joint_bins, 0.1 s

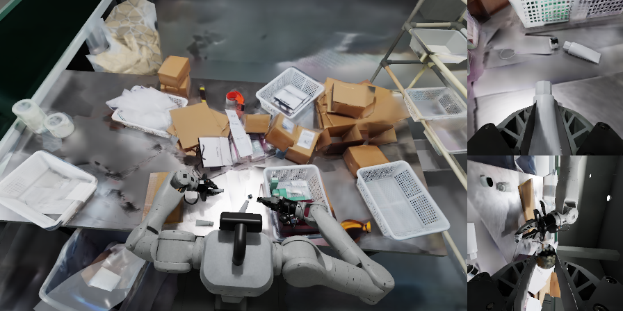R joints -118 -20 87 -116 -52 -44 -17, 305 -102 203, 27 94 -18, 6 17 98, 25. L joints 78 -50 -68 -92 1 12 -69, 404 113 54, 14 -71 -69, -99 -11 -10, 22. Camera -164 21 1305, 54 2 -84, 7 -100 2

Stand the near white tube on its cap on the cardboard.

128 128 128 128 128 128 128 0 134 129 127 112 130 127 133 0
